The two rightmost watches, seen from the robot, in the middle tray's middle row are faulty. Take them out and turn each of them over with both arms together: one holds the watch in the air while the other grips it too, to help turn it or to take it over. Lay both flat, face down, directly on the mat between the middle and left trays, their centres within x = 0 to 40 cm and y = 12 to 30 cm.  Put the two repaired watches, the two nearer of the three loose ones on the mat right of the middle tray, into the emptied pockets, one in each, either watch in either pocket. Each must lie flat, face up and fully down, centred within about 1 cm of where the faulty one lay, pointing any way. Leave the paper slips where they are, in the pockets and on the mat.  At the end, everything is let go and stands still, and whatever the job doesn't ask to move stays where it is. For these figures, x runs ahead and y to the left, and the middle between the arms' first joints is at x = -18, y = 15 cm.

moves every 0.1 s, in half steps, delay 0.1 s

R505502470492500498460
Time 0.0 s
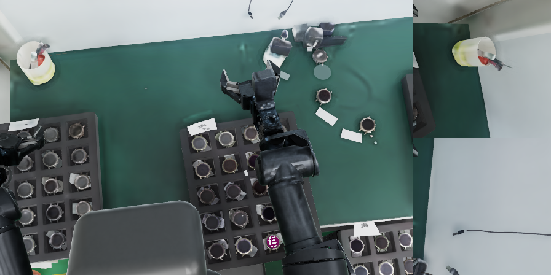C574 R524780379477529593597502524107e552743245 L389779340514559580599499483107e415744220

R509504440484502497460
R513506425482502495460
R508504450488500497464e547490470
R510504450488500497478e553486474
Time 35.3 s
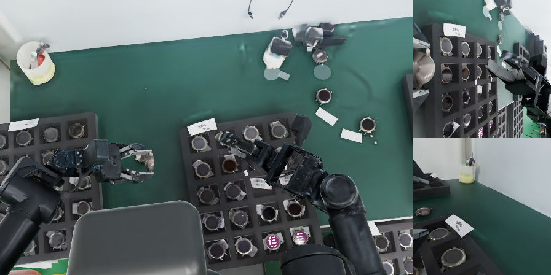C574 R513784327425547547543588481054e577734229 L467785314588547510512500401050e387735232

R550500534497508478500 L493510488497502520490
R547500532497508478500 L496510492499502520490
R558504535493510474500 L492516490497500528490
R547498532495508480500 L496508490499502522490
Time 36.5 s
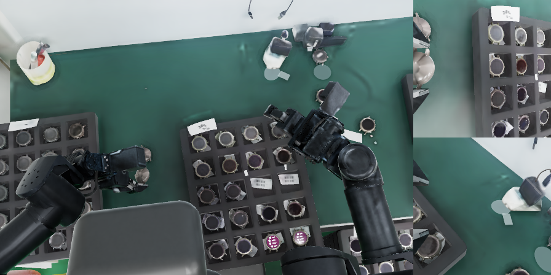C574 R545789344468582548574553458054e582731241 L461795308552585506512500401050e385733239

R545502532495508480500 L502510494499502520490
R543502532495508478500 L504512492497502520490
R556506536493510472500 L498518492497500526490
R543500532495508480500 L504514494497502520490
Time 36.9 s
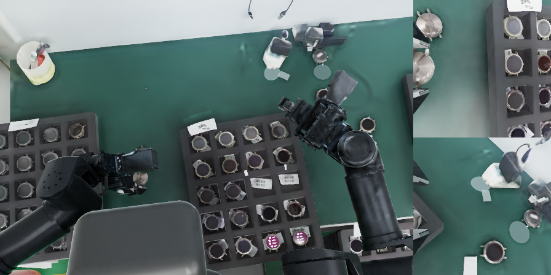C574 R556791350487589544579536450054e582730247 L460798307536593504512500401050e388733245

R546500534495508480500 L502514494497502522490
R558504537493510474500 L496518498497500528490
R546500534497508480500 L504514496497502520490
R543504532497508478500 L502516498499502520490
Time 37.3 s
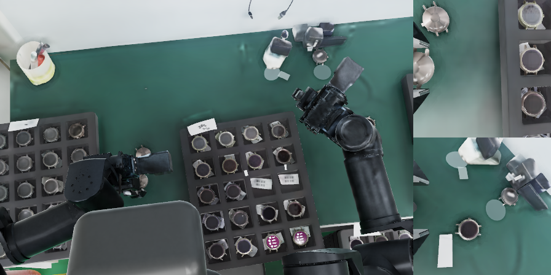C574 R566792356504591540580521444054e581729255 L459802306520598502512500401050e393733252

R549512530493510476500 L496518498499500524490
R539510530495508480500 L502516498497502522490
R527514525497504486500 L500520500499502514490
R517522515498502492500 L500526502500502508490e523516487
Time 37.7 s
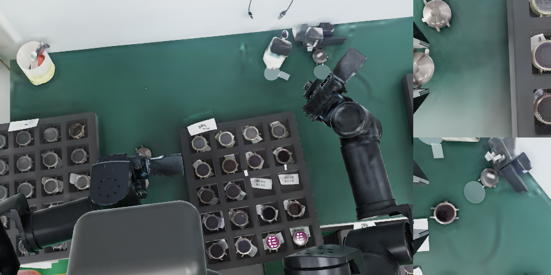C574 R576795361521591536579506439054e579728262 L459806305506600501511500401050e399733259

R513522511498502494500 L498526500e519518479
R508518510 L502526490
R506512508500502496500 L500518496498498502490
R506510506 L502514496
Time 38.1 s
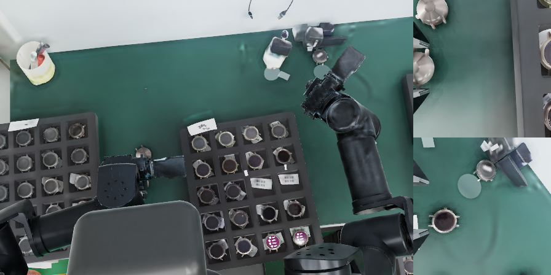C574 R578799363525590535578502437054e577728265 L458810306503600501511501401050e402735257

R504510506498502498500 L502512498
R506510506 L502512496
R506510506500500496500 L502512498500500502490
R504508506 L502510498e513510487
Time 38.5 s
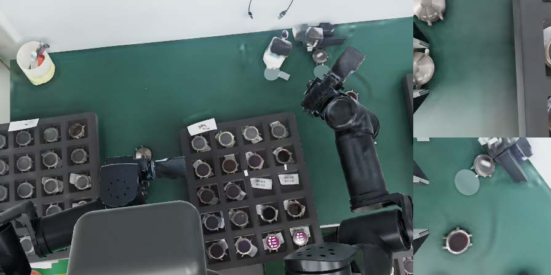C574 R580801363527590533577500436054e576728267 L458812306502600501511500401050e404736256

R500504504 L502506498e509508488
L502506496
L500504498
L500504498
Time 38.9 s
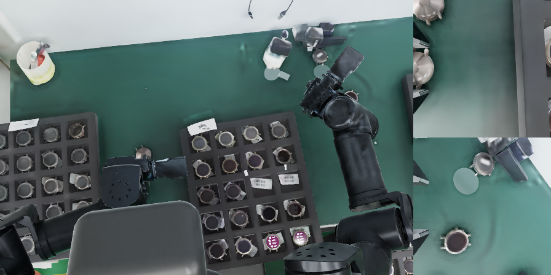C574 R580802364528590533577500437054e576728267 L459813306501600501511500401050e405737255

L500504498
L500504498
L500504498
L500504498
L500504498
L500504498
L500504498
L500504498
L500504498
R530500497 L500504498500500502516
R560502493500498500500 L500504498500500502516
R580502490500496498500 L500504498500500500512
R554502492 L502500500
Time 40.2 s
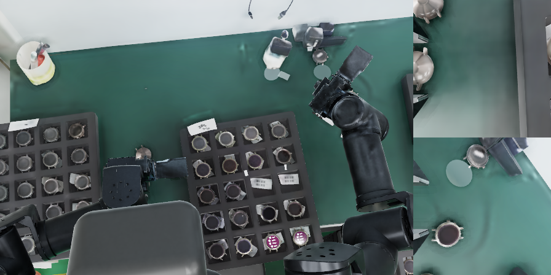C574 R587802364527590535578501438054e579726268 L458814306501600501511501401062e405737255

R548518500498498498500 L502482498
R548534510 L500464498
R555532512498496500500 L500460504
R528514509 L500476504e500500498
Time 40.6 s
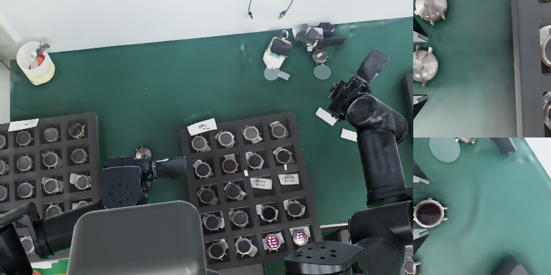C574 R597807364526590535580500440054e581723270 L459809305501600500511500401064e404736256

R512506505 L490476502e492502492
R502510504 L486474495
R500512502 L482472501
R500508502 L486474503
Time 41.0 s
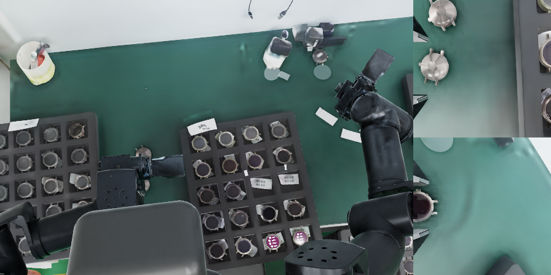C574 R600809365526590535581500441054e580721274 L457804305501600500511500401064e401735256

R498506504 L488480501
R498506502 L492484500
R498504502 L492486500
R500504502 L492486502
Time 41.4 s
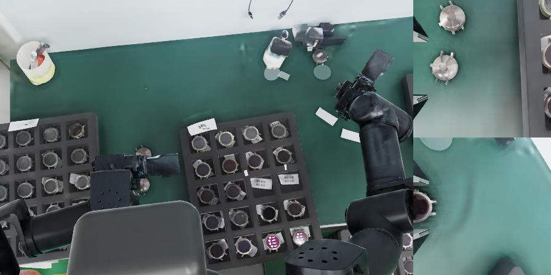C574 R601811366526590535581500441054e579721275 L455800305501600500511500401064e398734257

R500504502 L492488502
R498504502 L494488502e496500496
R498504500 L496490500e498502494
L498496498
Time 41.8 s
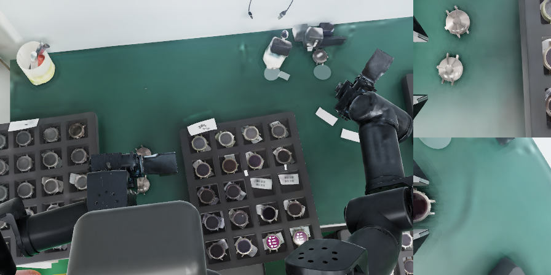C574 R601811366526590535580500441054e579721276 L453798305501600501511501401064e397733257

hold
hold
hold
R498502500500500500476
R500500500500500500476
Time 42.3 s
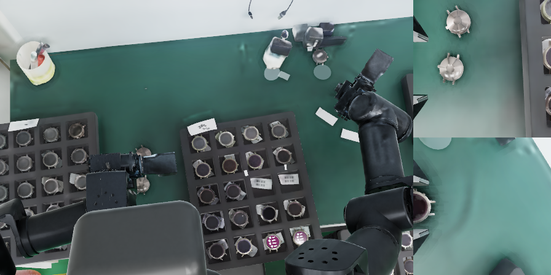C574 R601811366526590535580500441051e579721276 L453797305501600501511501401064e397733256

R500500500500500500483
R500500500500500500492
R500500500500500500492
R500500500500500500492
R500474500
R500450500
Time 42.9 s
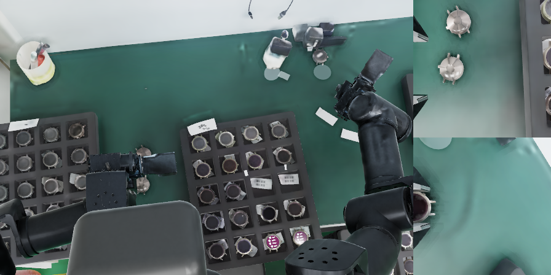C574 R600811366526590535580500441039e579721275 L453797305501600501511501401064e397733256

R494424492502490500490
R481412479502480500490
R470444461500478498490
R460480450500482498490
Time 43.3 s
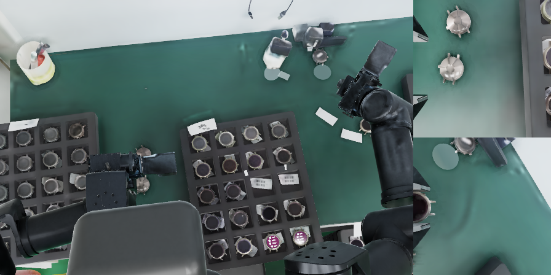C574 R597796364522590537585501448039e586720267 L453797305501600501511501401064e397733256

R451500444498484498490
R453502444500484498490
R452502446500484500490
R453504444498484500490
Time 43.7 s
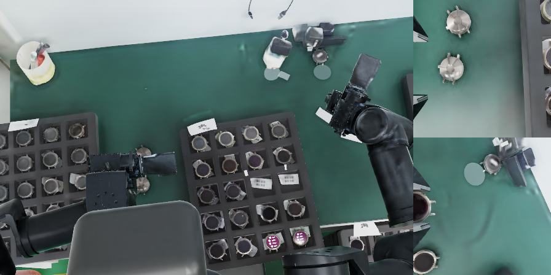C574 R586795354518590540591500459039e591721257 L453797305501600501511501401064e397733256

R454502446498482500490
R451502444500482500490
R452502446500484500490
R451502444500484498490
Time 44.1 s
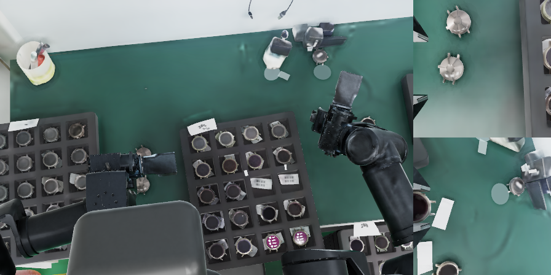C574 R576795344513590542595500470039e593720248 L453797305501600501511501401064e397733256

R452500446500484498490
R450502446498484500490
R452502448500484500490
R450500448500484500490
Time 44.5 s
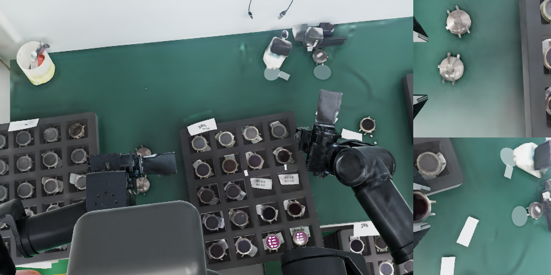C574 R566795333508590543598500481039e595720241 L453797305501600501511501401064e397733256

R450502446498484500490
R450502446500482498490
R447502444500482500490
R445502444498484500490e497502472
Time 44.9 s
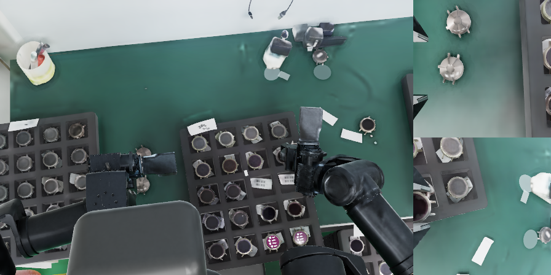C574 R555794324503590544600499493039e596719236 L453797305501600501511501401064e397733256

R448502446498484500490e495502474
R448502446498484502490
R454502452498484500490
R466502465500488500490
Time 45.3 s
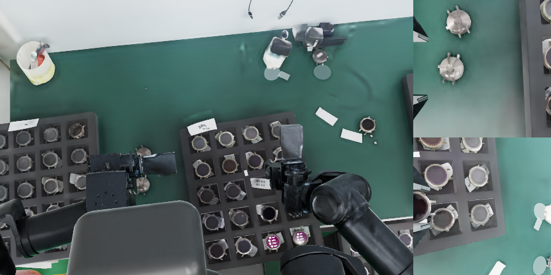C574 R545795314498590544600499505039e595719231 L453797305501600501511501401064e397733256

R475510475500492500490
R481516477500494500490
R481516481498494502490
R483514485
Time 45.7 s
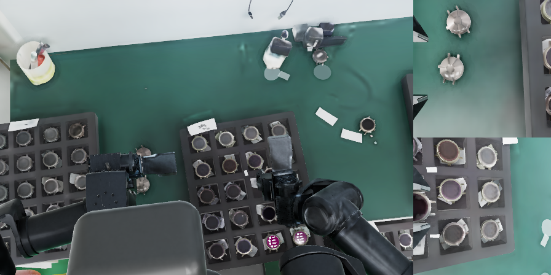C574 R540797309496590544599499511039e595719229 L453797305501600501511501401064e397733256

R489512488500496500490
R490510490
R492508490500498500490
R492510490500496500490
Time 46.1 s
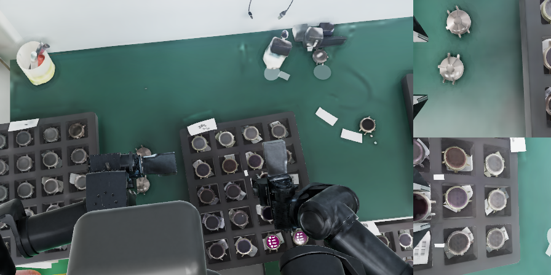C574 R538799307494590544599500513039e594719229 L453797305501600501511501401064e397733256

R492510490
R494506492
R498502496
hold
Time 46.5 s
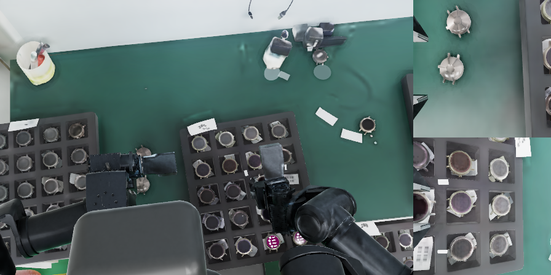C574 R537800305494590543599500515039e594720228 L453797305501600501511501401064e397733256

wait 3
R500512498
R500524498
R498520494
R498516498
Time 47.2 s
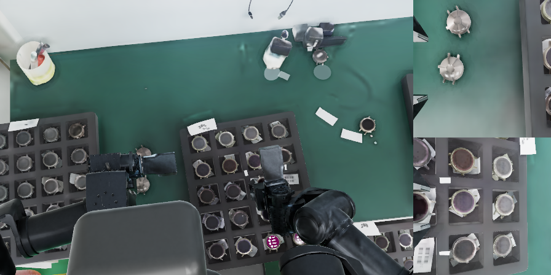C574 R537803305494590543599499515039e593720228 L453797305501600501511501401064e397733256

R498516502
R498516500
R498514502
R498510500
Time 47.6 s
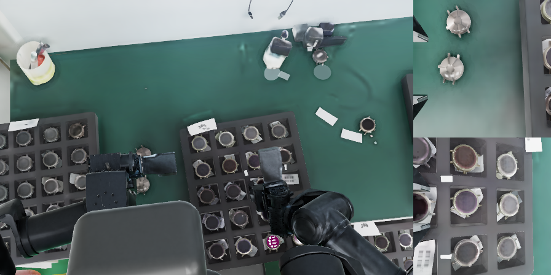C574 R537806305494590543599499515039e592721228 L453797305501600501511501401064e397733256

R498510502
R496512502
R496510502
R496506502
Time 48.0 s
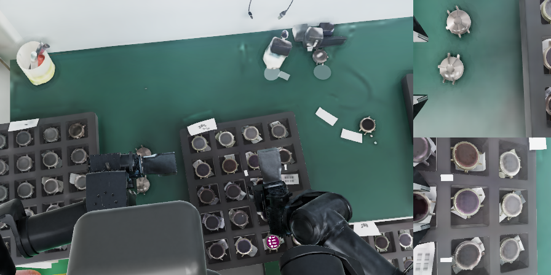C574 R537808305494590543599499515039e591722228 L453797305501600501511501401064e397733256

hold
hold
hold
hold
R500500500500500500514
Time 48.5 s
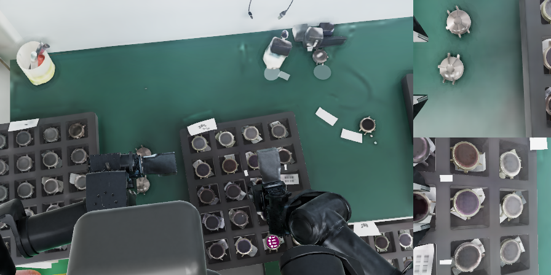C574 R536809305494590543599500515039e591723228 L453797305501600501511501401064e397733256

hold
hold
R496500498500498500496
R496500498
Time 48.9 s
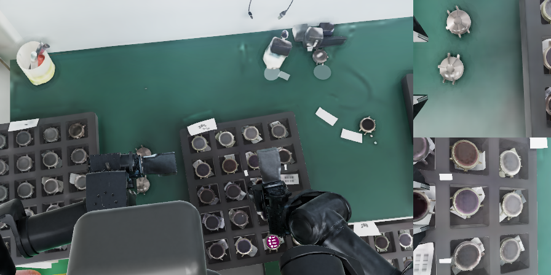C574 R537809305494590544599499515043e591723228 L453797305501600501511501401064e397733256

R498498498
R500498500
hold
hold
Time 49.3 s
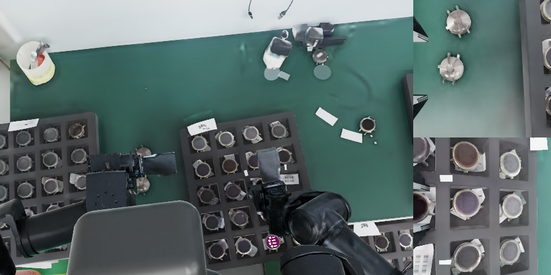C574 R536809305494590543599499515040e591722228 L453797305501600501511501401064e397733256

R500470500
R500442500
R523426515500512502500
R547426526500524500500
R568456537502524498500
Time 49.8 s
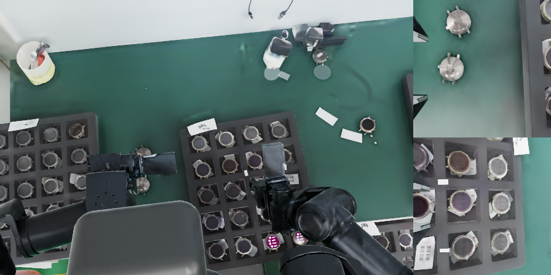C574 R538797306495590543600501509040e594720228 L453797305501600501511501401064e397733256

R568488535502520498500
R574502533500520498500
R547502520500512498500
R549500524502512498500
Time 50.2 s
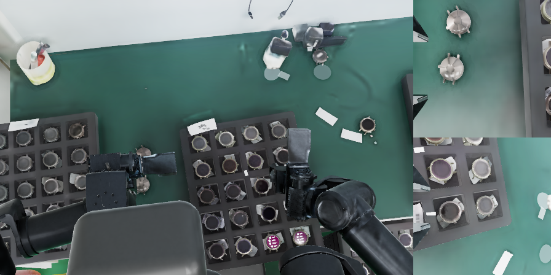C574 R550794313501590543600500496040e596717228 L453797305501600501511501401064e397733256

R559502529500516498500
R574500535500520498500
R547498524502512498500
R547498526502512498500
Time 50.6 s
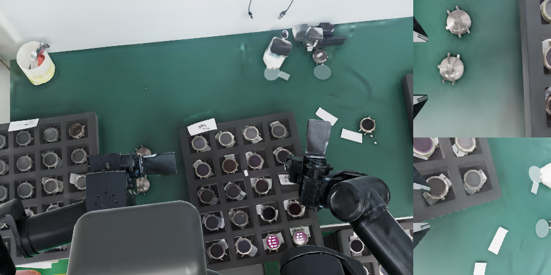C574 R560794317506590543599500486040e597716229 L453797305501600501511501401064e397733256

R559500529500516498500
R574498539500520498500
R545498526502514498500
R545498526502512498500
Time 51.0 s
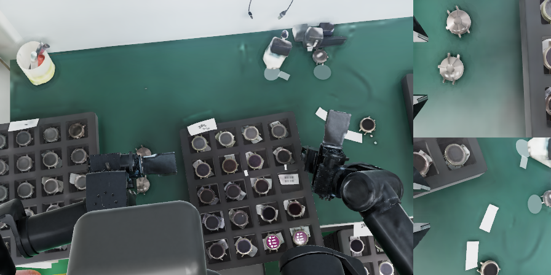C574 R571794323510590542597500476040e598716231 L453797305501600501511501401064e397733256

R557500529500516500500
R574498539500520498500
R547496526502512498500
R545496524502512498500
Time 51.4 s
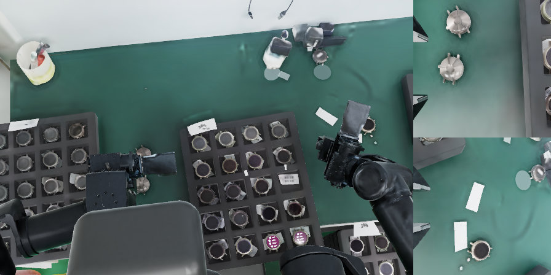C574 R581794328515590541594500466040e598716234 L453797305501600501511501401064e397733256

R559500529500516500500
R572498539500520500500
R545494526502512498500e493508516
R545496526502512498500e493510516
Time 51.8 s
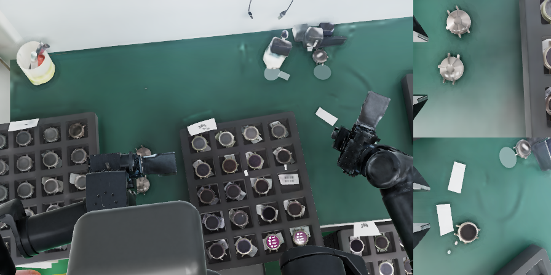C574 R591794333519590539590500457040e598716237 L453797305501600501511501401064e397733256

R555504528500518500500
R562500533500518500500
R541500524500512500500
R529512517500510500500
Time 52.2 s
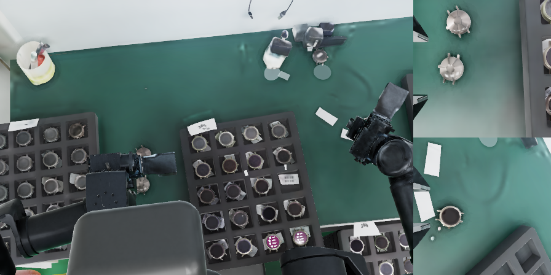C574 R601794338523590537586500448040e596718242 L453797305501600501511501401064e397733256

R523522511500508500500
R518524509500508500500
R516520509500506500500
R514516507500504500500
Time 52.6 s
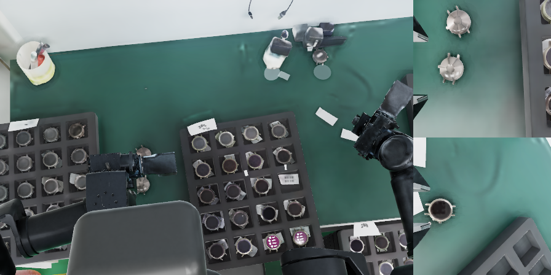C574 R605798340524590536583500444040e595719245 L453797305501600501511501401064e397733256

R512512505500504498500
R510512506500504498500
R510512504500504500500
R510512504500506500500
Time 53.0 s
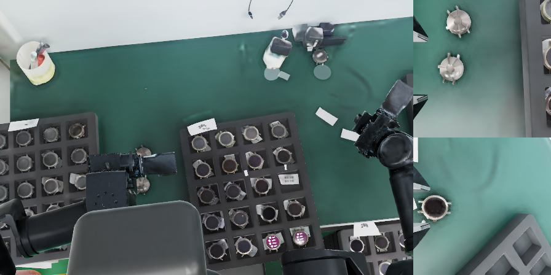C574 R607800341525590535582500442040e594720247 L453797305501600501511501401064e397733256

R510510504
R504506502
R504502502
hold
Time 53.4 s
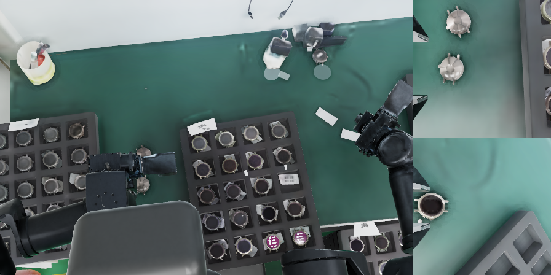C574 R608802342526590535581500441040e593720248 L453797305501600501511501401064e397733256

hold
hold
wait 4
R504514508500500500515
R507526514500500500515
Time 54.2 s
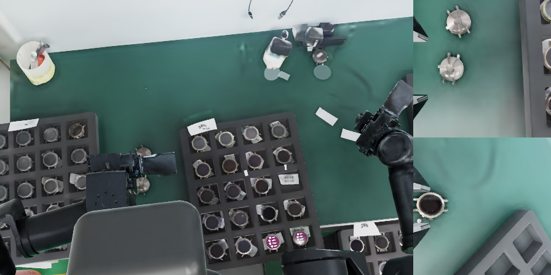C574 R609802342526590535580499441042e593720249 L453797305501600501511501401064e397733256

R505528516500500500510
R503522516
R503516512
R502512510
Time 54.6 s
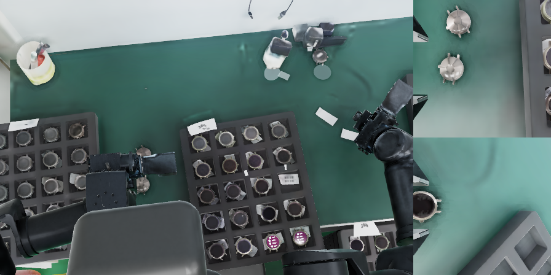C574 R610808345527590535580499441054e591721252 L453797305501600501511501401064e397733256

R502512506
R502512506
R502514504
R502512506
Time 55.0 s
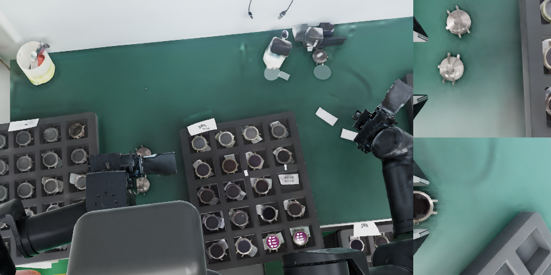C574 R611810346527590535580499441054e590722255 L453797305501600501511501401064e397733256

R500508502
hold
hold
hold
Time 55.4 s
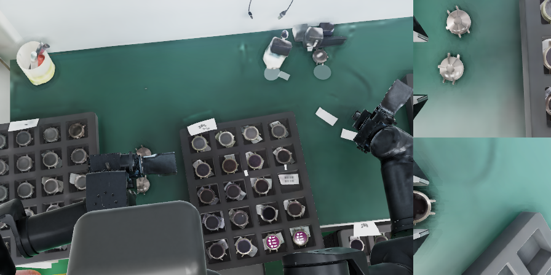C574 R611812346527590535580499441054e589722256 L453797305501600501511501401064e397733256

R500500500500500500476
R500500500500500500476
R500500500500500500484
R500500500500500500492
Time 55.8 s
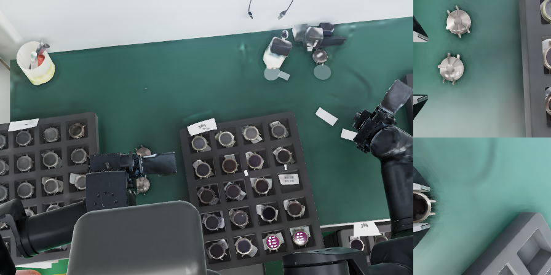C574 R611812346527590535580499441039e589722256 L453797305501600501511501401064e397733256

R500500500500500500492
R500500500500500500492
R500474500
R500450500
R490422492502486500490
R475410481500472500490
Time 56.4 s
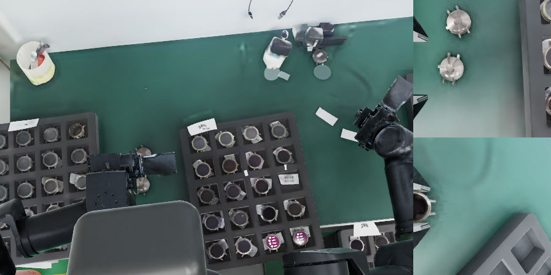C574 R609805346525590535581500442039e592721253 L453797305501600501511501401064e397733256

R464442466500472498490
R454478458500478498490
R442500449498478500490
R442500453498478498490
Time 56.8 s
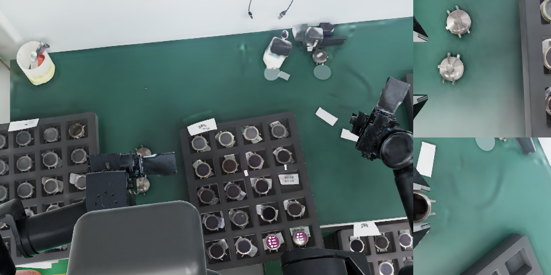C574 R600795340518590540590500457039e598715244 L453797305501600501511501401064e397733256

R444500452500478498490
R442502453500478500490
R467502469498488500490
R467500471498488500490
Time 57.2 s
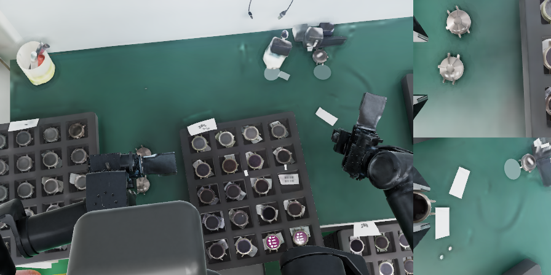C574 R589795332513590542596500471039e600713237 L453797305501600501511501401064e397733256

R452496464500482500490
R440500455500478500490
R465502472500488500490e499500478
R465500472500488500490e497500480
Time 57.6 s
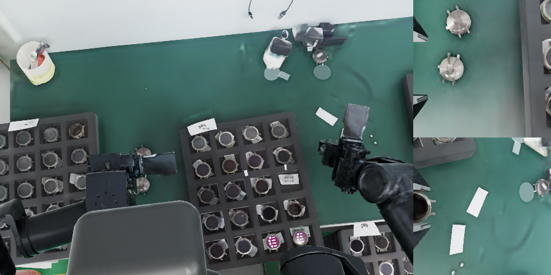C574 R580795326508590543598500482039e601712232 L453797305501600501511501401064e397733256

R450498464500482500490
R438500453498478500490
R463502468498486500490
R463502468498486500490
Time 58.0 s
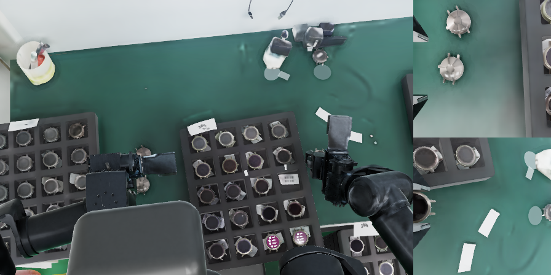C574 R571795320503590544600500493039e601711229 L453797305501600501511501401064e397733256

R452500464500482498490
R444502460498480500490
R461502470498486502490
R473508477500490500490
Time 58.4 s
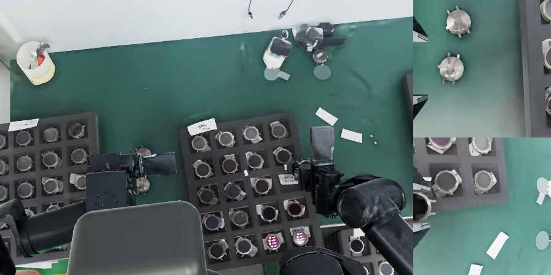C574 R562795313498590544600500504039e601710227 L453797305501600501511501401064e397733256

R477516481500490500490
R475516481498492500490
R481512487500494500490
R484508493
